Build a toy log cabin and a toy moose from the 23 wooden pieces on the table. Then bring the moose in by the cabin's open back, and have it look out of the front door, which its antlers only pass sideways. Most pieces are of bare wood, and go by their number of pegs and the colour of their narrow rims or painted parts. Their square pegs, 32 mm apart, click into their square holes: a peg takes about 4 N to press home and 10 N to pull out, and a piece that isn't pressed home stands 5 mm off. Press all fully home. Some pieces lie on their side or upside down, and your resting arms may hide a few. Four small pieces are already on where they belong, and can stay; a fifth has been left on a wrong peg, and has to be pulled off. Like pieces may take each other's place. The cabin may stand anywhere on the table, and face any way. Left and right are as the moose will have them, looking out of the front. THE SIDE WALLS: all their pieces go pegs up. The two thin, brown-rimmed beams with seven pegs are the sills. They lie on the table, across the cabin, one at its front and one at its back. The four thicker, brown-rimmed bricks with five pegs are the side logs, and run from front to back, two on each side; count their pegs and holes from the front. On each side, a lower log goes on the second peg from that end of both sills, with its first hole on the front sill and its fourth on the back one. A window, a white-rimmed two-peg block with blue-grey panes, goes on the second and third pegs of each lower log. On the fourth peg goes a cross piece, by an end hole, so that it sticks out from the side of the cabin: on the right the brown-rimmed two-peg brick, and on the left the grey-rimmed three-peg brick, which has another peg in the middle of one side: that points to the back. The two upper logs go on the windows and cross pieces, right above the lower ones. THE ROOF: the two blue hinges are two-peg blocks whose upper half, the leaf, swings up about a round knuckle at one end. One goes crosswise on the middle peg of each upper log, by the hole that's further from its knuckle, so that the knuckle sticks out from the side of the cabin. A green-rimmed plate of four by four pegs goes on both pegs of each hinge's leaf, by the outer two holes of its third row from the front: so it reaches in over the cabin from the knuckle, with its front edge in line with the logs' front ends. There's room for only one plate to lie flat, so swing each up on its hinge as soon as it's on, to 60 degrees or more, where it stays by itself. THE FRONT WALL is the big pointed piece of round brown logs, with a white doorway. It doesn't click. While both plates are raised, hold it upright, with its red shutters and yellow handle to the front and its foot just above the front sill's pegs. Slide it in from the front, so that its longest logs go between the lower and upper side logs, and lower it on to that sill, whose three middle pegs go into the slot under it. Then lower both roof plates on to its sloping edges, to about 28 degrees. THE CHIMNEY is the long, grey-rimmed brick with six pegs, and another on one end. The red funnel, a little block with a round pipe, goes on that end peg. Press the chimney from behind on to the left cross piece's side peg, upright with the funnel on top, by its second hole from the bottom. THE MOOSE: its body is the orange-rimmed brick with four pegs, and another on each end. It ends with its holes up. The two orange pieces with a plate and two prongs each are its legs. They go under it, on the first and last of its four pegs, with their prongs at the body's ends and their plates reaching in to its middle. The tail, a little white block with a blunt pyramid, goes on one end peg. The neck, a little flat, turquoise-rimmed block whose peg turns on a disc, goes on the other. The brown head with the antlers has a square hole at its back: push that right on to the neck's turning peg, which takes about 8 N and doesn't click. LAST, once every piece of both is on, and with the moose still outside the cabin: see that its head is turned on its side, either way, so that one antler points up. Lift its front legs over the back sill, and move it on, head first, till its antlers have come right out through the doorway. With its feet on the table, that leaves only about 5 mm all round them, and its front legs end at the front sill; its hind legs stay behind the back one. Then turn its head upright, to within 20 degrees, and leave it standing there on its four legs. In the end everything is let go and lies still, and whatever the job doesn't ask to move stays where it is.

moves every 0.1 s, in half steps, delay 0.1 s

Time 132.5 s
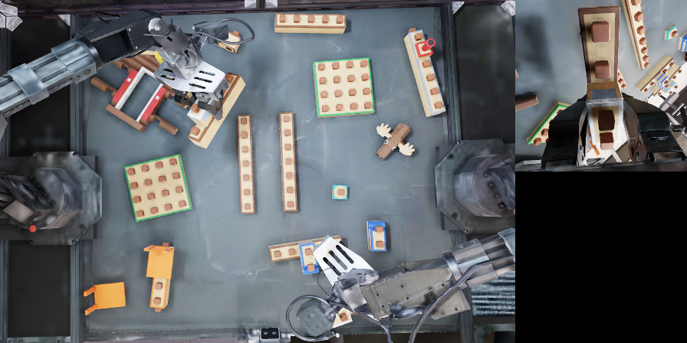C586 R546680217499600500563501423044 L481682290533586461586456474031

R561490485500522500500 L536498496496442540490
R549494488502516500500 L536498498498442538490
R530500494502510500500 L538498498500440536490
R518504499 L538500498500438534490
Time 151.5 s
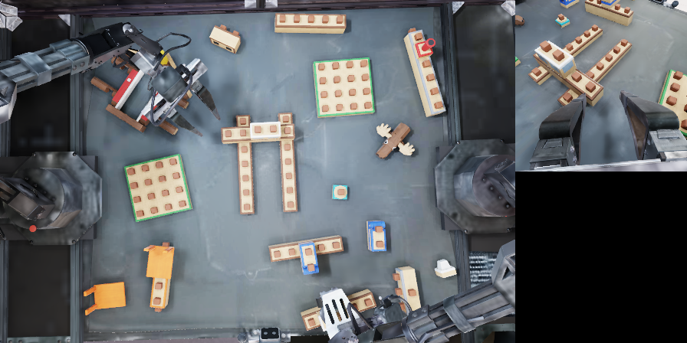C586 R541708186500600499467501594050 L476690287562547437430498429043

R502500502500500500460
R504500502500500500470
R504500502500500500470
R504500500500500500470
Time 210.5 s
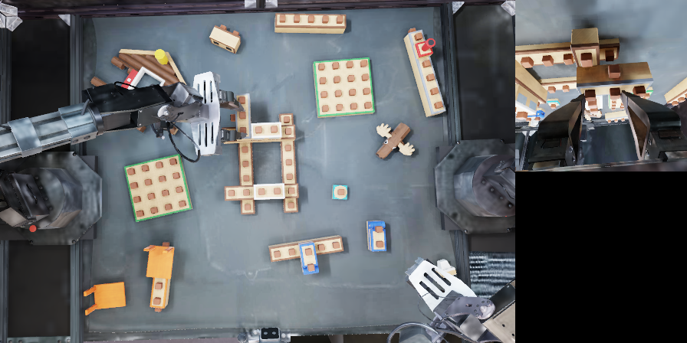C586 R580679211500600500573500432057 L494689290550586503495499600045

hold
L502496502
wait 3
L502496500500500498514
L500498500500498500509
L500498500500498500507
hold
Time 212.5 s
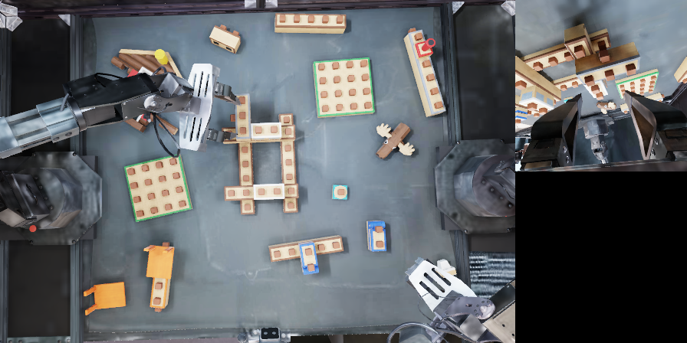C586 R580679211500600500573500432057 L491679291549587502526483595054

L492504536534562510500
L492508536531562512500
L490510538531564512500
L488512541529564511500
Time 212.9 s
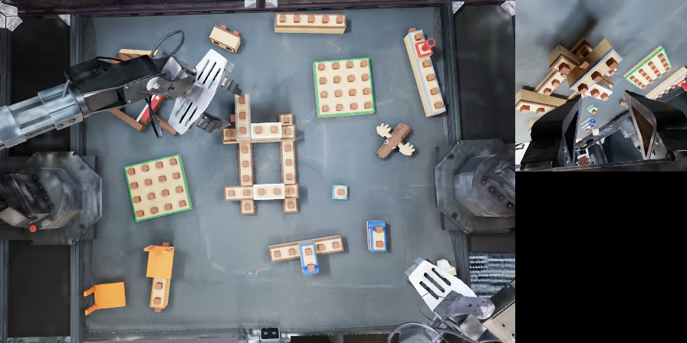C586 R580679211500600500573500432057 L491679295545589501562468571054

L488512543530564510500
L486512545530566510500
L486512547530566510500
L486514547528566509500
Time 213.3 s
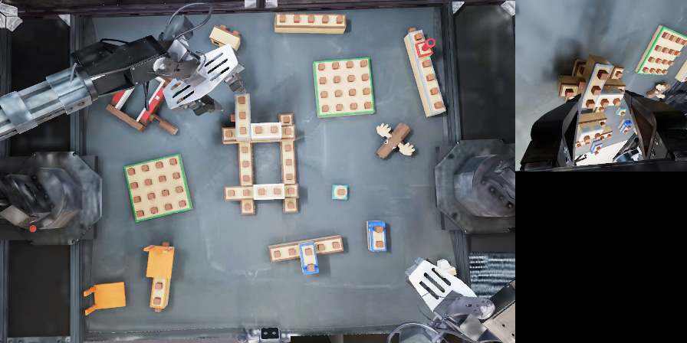C586 R580679211500600500573500432057 L489680300541591499587462532054

L485514549528566509500
L485512551526566507500
L483514551526566507500
L483512553526566507504
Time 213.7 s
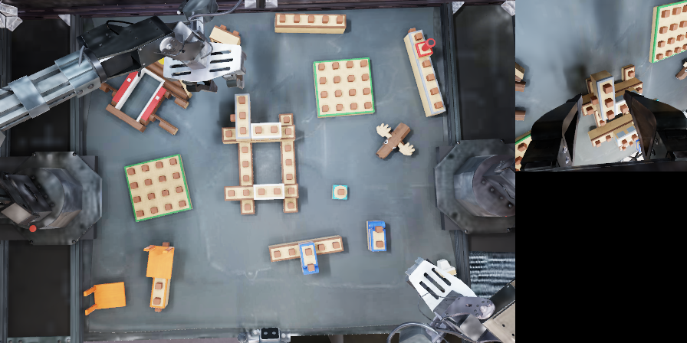C586 R580679211500600500573500432057 L487682307536593498592464486054

L485514553524568507500
L485512557524568507500
L485512557522568505500
L483512559522568505500
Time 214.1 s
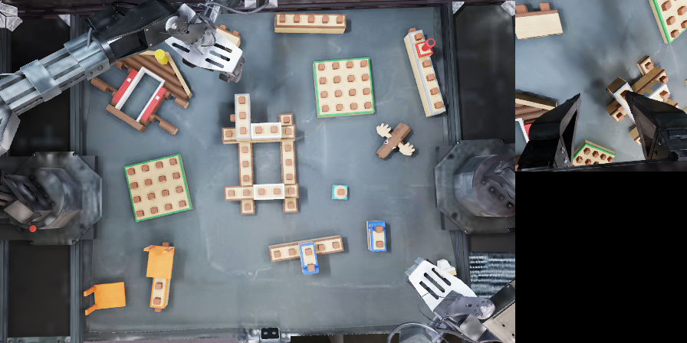C586 R580679211500600500573500432057 L485683315532595497577472443057

L483512559520568505500
L487512559520568505500
L487510559520568503500
L487512557518568503500
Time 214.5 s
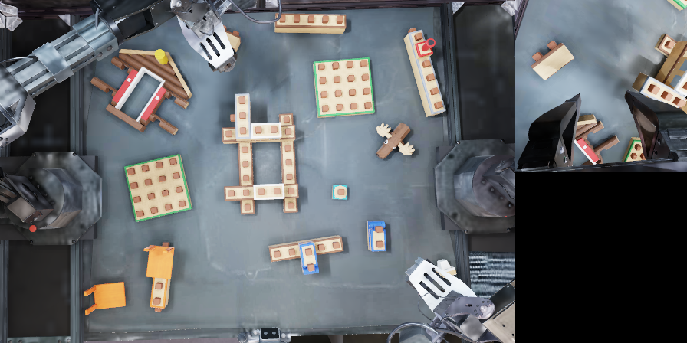C586 R580679211500600500573500432057 L483685323527596495544483412057

L487512559516570503500
L487514559516570503500
L489514558514568501500
L489516554512562501500
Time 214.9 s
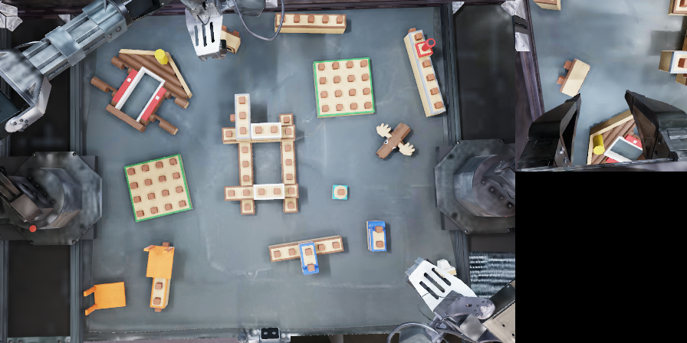C586 R580679211500600500573500432057 L481688332523597494500493400057

L492518548510556501500
L492518542508548500500
L494518538508542500500
L494528530506532500500
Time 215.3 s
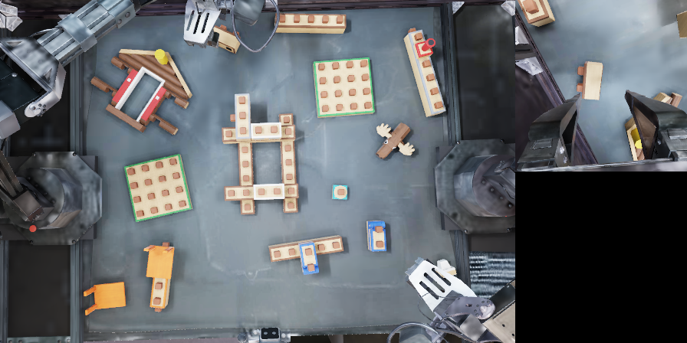C586 R580679211500600500573500432057 L480691338520598492468499405057

L499534522504524500500
L501536514502512498500
L503532510
L500520508
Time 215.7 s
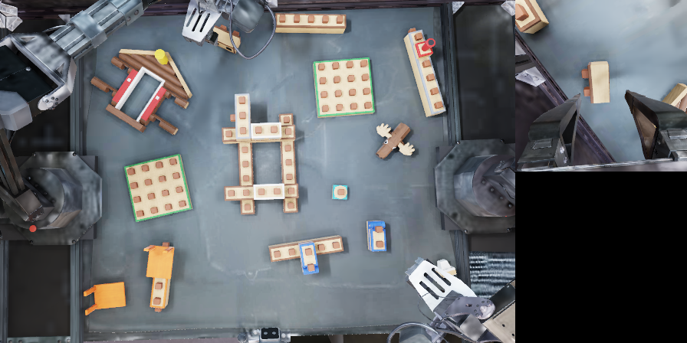C586 R580679211500600500573500432057 L481696341519598492458501409057

L496514502
L494510500
L494506500
L494506500
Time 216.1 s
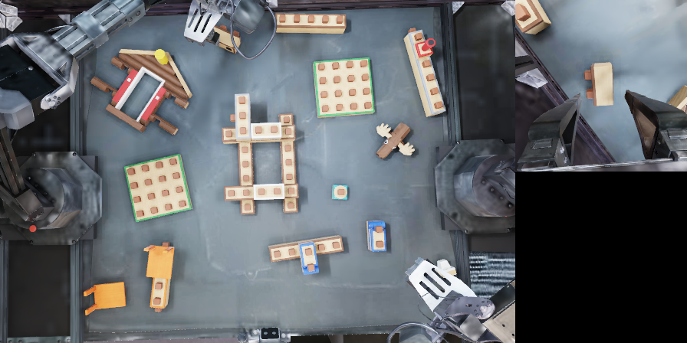C586 R580679211500600500573500432057 L481697341520598492458501409057

L494506500
L494504504
L496502504
hold
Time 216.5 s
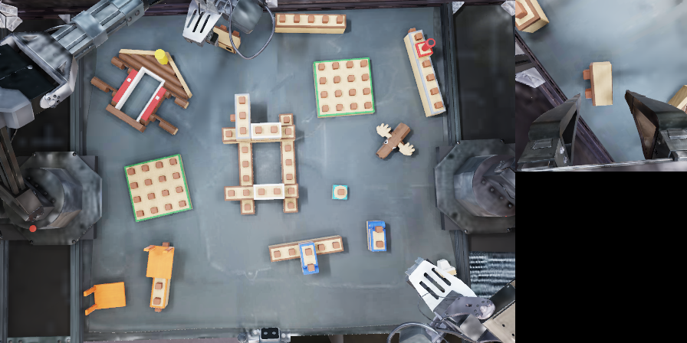C586 R580679211500600500573500432057 L481698341520598492458501409057

hold
hold
L504514494498502502500
L506526490
L508530490
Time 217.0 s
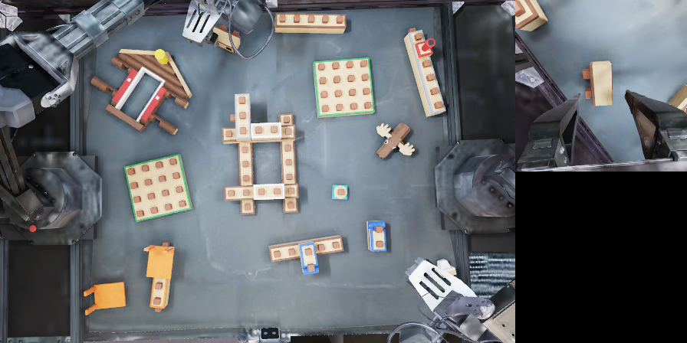C586 R580679211500600500573500432057 L480700341519598491458500409057

L506520492498502502500
L508518492
L510516493
L512516491
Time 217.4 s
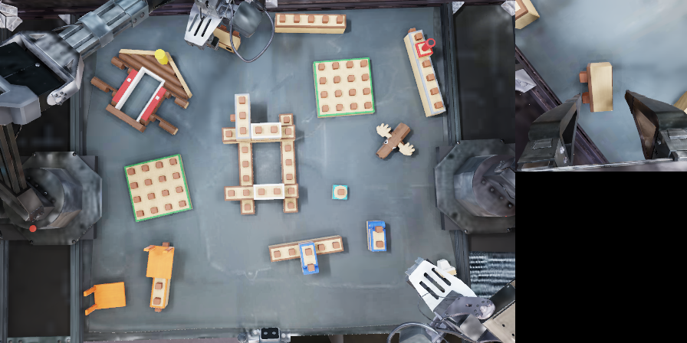C586 R580679211500600500573500432057 L480704341518598490458498409057

L514514493
L512512491
L508506494
L508500500502502498500
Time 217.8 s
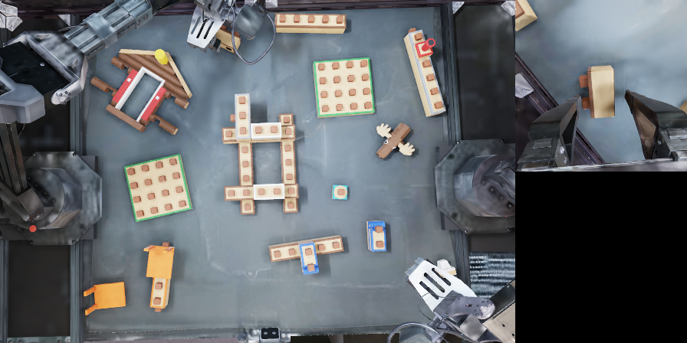C586 R580679211500600500573500432057 L481706341518598490458498409057

L508498500
L506498498
L506498498
L506498498
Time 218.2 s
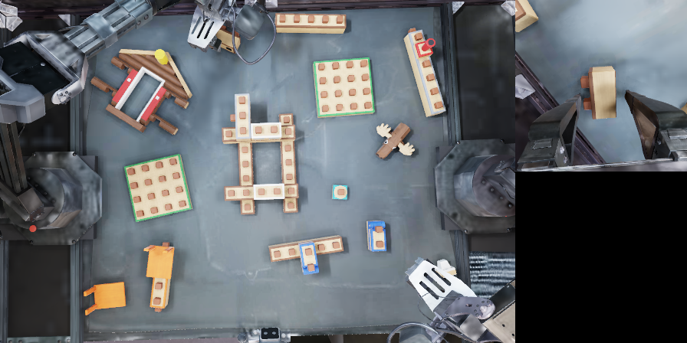C586 R580679211500600500573500432057 L481706341519598490458499409057

L504498498
L504498498
L506498498
L504498498
L504498498
L504498498
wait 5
L500498500502498500460
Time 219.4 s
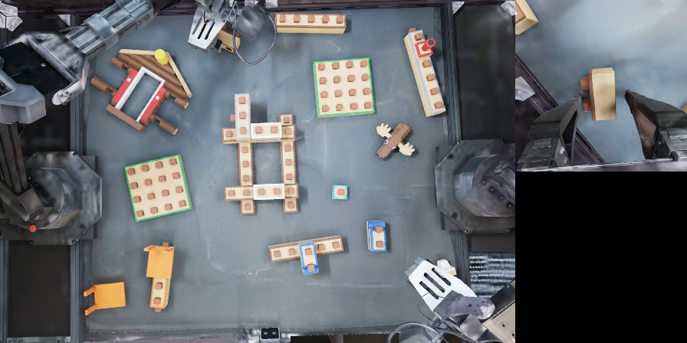C586 R580679211500600500573500432057 L482706341519598490458499409057

L502498500502500500460
L500500500500500500460
L498500498500500500469
L498500500500498500469
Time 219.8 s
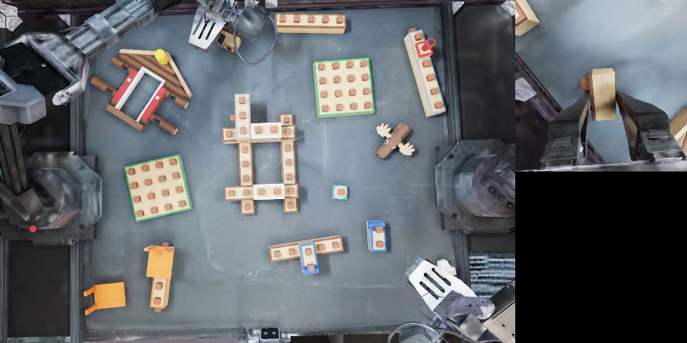C586 R580679211500600500573500432057 L482706341519598491457500410031

L498500500500498500469
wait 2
L498478498
L498454500
L508434492500478504490
L523422487502458506490
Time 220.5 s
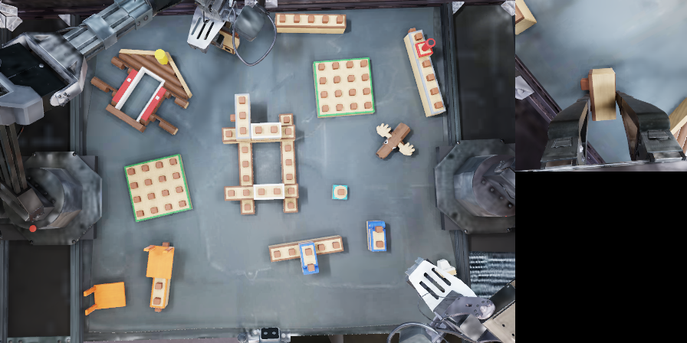C586 R580679211500600500573500432057 L481702340517598490462497407031

L533432478504444508490
L539446472504438508490
L539460472506434508490
L537466476506432506490
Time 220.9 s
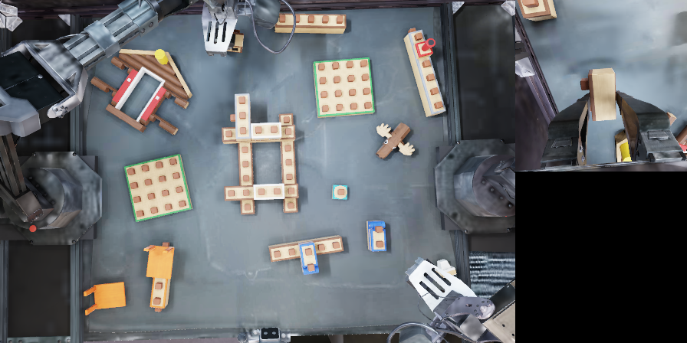C586 R580679211500600500573500432057 L486695334512599496502495400031

L535470478508432504490
L537472480510432503490
L537476478510432501490
L539478476512432499490
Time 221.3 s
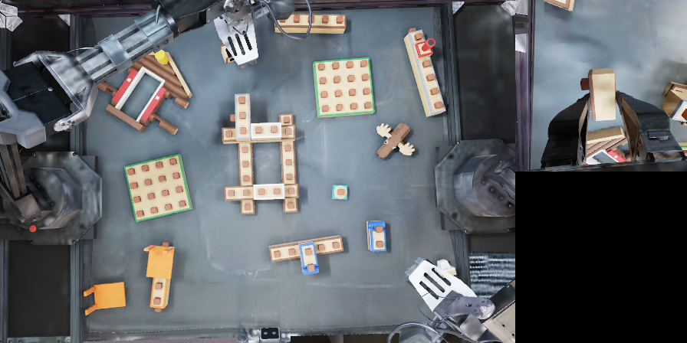C586 R580679211500600500573500432057 L491694328508600502546499411031

L539484478512432495490
L539486478514432493490
L537492478514436491490
L533496478512440491490
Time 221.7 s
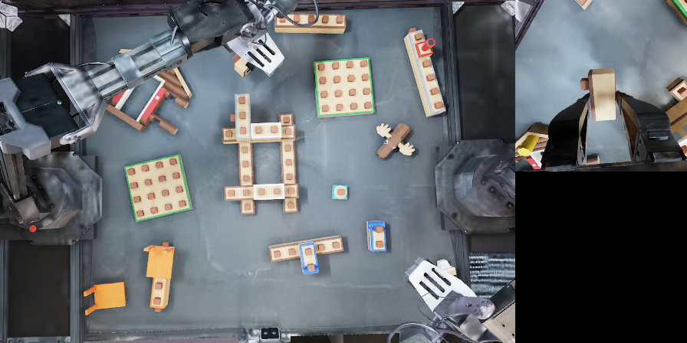C586 R580679211500600500573500432057 L498694323506599511580502440031

L529504479510448491490
L525512481510454493490
L517524489508468494490
L512534493506482494490
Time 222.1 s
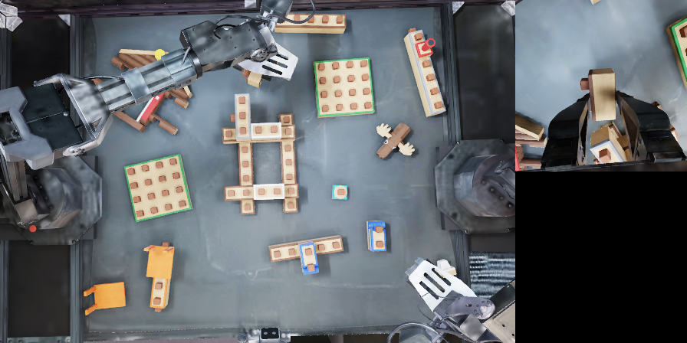C586 R580679211500600500573500432057 L502696318507598518594499467031

L504542498504492498490
L502540504
L498530506
L498520504
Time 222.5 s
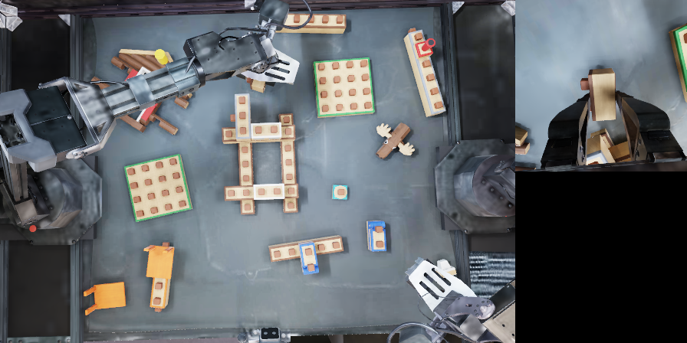C586 R580679211500600500573500432057 L503701318508598519595498470031

L498512504
L498512504
L500510502
L500510504
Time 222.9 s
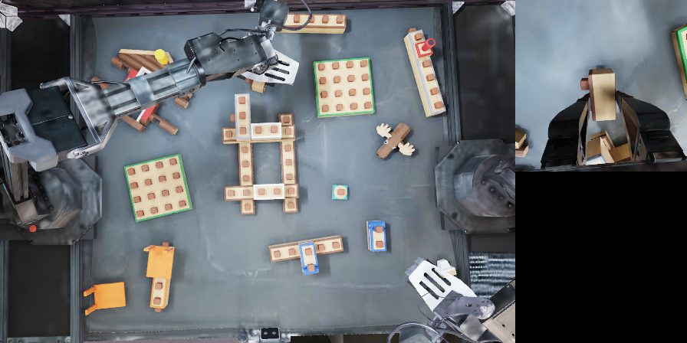C586 R580679211500600500573500432057 L503702318508598519595498470031

L500506504
hold
hold
hold
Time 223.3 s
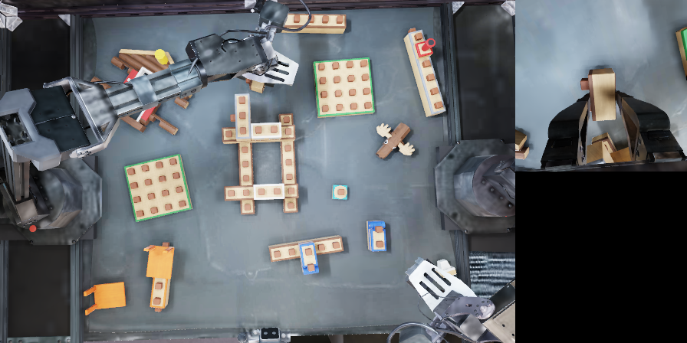C586 R580679211500600500573500432057 L503703318507598520595499470031

L502496502
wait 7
L502504500
L500510500
L502514500
L500518500
L498518500
L498514500
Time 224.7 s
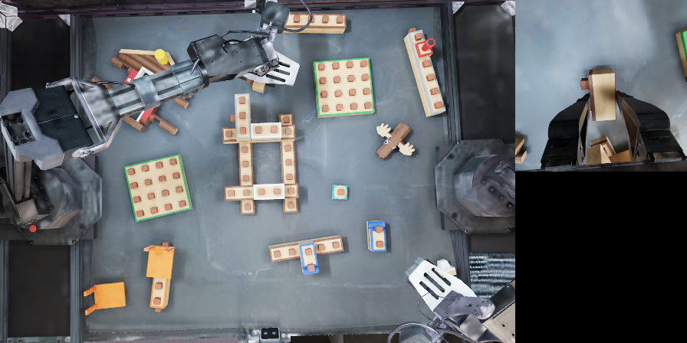C586 R580679211500600500573500432057 L504704319508598520595499470031

L498512498
L496510498
L496508498
L494508498
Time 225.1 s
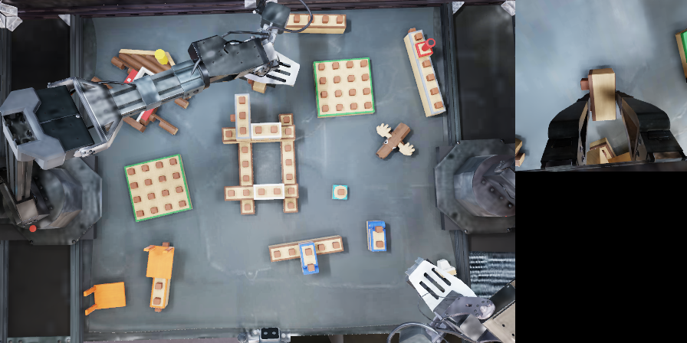C586 R580679211500600500573500432057 L504705319508598520595498470031

L496506498
L494508498
L496506498
L496506498
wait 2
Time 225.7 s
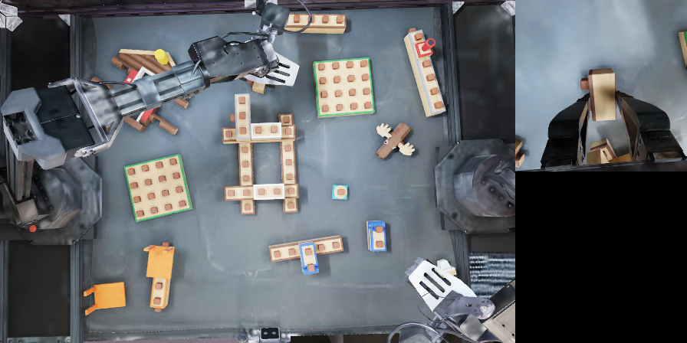C586 R580679211500600500573500432057 L503706319507598520595499470031

hold
L500502498500502500527
L500502498500502500527
L500500500500502500523
L500498502500500500506
hold
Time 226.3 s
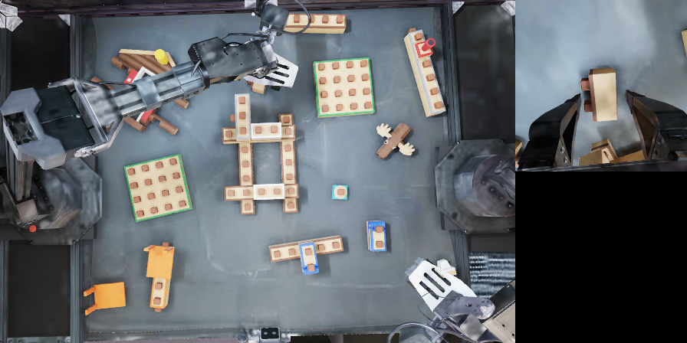C586 R580679211500600500573500432057 L503706318507598520595499470057

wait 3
L502496500
L500472496
L498450492500502498500
L492444494490524492500
L492442496485544485500
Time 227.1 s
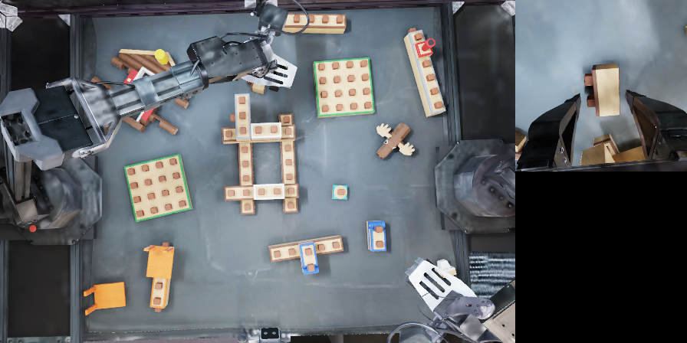C586 R580679211500600500573500432057 L502703316508598517593499464057

L482462505481556479500
L473478517479558475500
L473486519484558467500
L477484517488556461500
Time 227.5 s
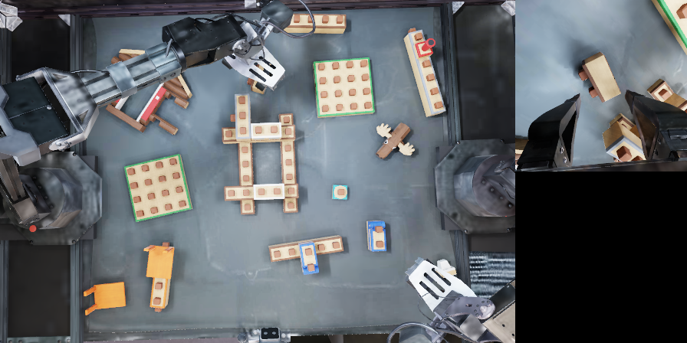C586 R580679211500600500573500432057 L499700317523597498570482431057

L481484519496554456500
L481482521500552454500
L481482523504546452500
L479480523509542450500
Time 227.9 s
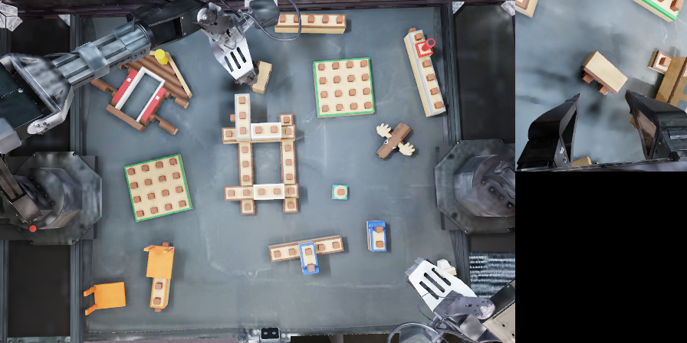C586 R580679211500600500573500432057 L495699320544589485533468411057

L479478523513538449500
L479476523515536447500
L477476521519530445500
L475478519521528443500
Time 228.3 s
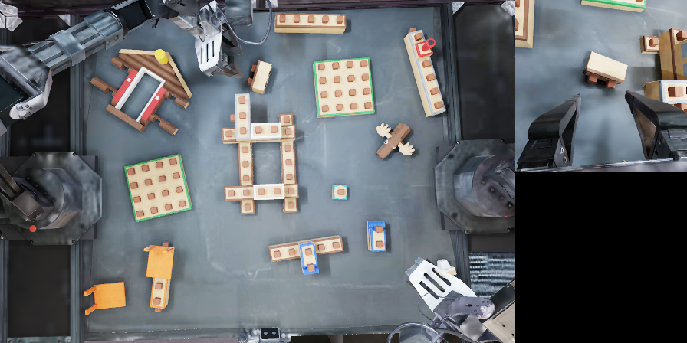C586 R580679211500600500573500432057 L491697323564574478497474403057

L479480515523524441500
L481484511523522441500
L488504501517516447500
L492528496510512452500
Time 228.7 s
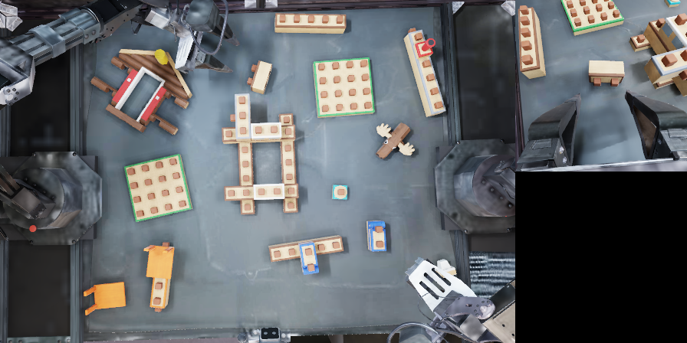C586 R580679211500600500573500432057 L488695326582553476473498404057

L503546486500506470500
L509550482491502486500
L517538483490500496500
L525528483492500498500
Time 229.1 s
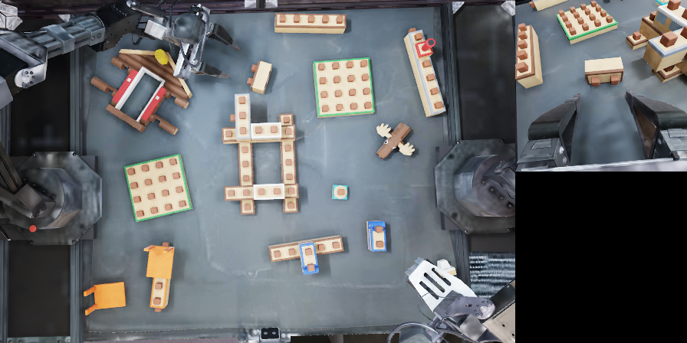C586 R580679211500600500573500432057 L489702324586543474470502405057

L521516485
L514506493
L506502500
hold
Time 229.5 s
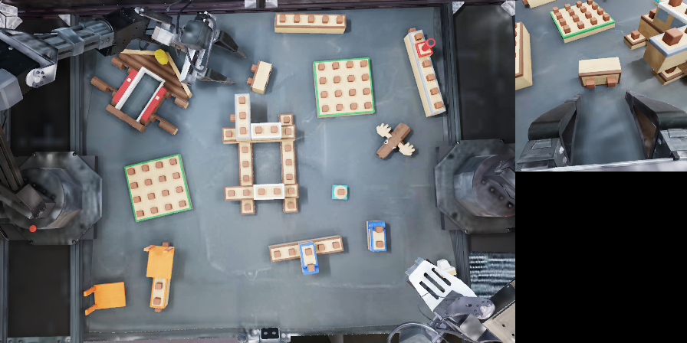C586 R580679211500600500573500432057 L491704322586542472469501405057

hold
hold
hold
hold
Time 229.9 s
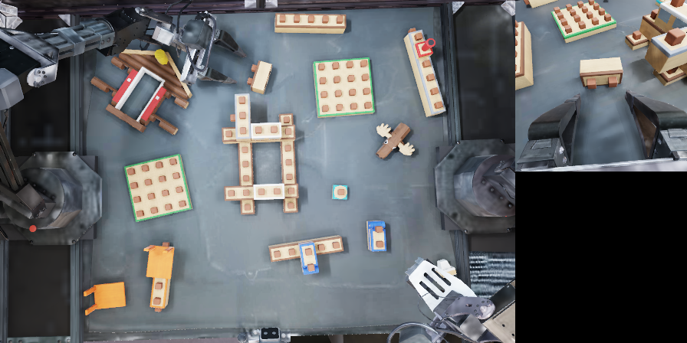C586 R580679211500600500573500432057 L491704322587542473470500405057

hold
hold
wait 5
L510506495
L518510491
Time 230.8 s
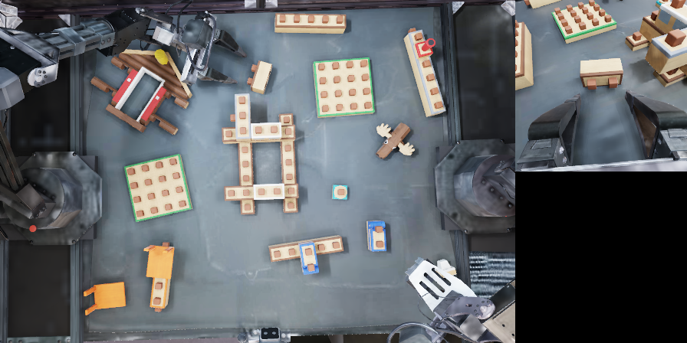C586 R580679211500600500573500432057 L492704322587541473470500405057

L523512489
L516510493500498502500
L514508499
L512508499
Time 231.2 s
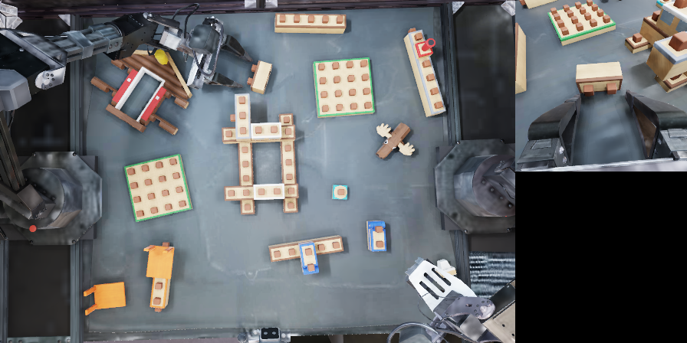C586 R580679211500600500573500432057 L495706320587542472470500405057

L514508499
L514508497
L512508499
L506504500
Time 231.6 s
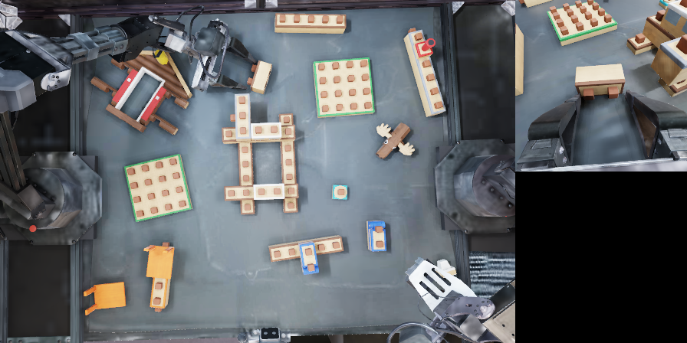C586 R580679211500600500573500432057 L497707319587542473470500405057

L502500504
hold
L500500504
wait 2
L500500502500498500460
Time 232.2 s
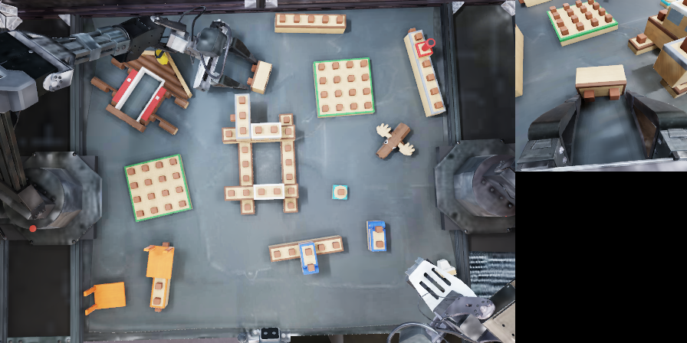C586 R580679211500600500573500432057 L498707320587542473470500405057

L500500502500498500460
L500502500500498500460
L500500500500500500460
L498500500500500500460
